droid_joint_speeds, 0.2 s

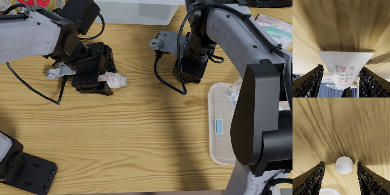R joints 24 119 86 -58 0 -63, 346 -75 17, -2 -2 -100, 100 -5 -2, 54. L joints -11 92 42 -29 31 -116, 256 94 18, 7 -54 -84, 98 20 -5, 60. Camera -2 -1 707, 34 0 -94, 30 -95 11

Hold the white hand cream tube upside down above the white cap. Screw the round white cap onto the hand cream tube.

[0.00, 0.02, 0.03, -0.04, -0.01, 0.00, 0.43, 0.01, 0.00, 0.00, 0.00, 0.00, 0.02, 0.36]
